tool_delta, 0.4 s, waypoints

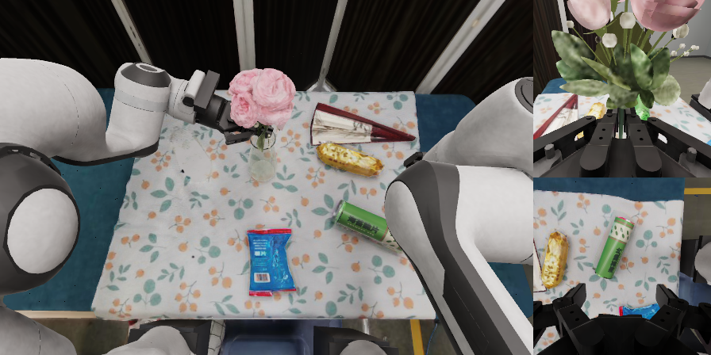R 270 549 161, 2 100 -1, -6 -1 -100, 85. L -3 607 363, 94 24 -25, -26 0 -97, 6. Camera 854, 0 93 37, 100 -1 0

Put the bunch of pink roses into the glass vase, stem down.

L481501503498498500494
